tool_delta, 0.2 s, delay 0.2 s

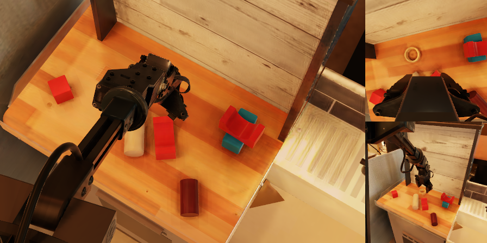R -30 750 341, 7 95 31, 74 16 -66, 49. Camera 844, 0 93 37, 100 0 0

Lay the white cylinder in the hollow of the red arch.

R461502504497480457488
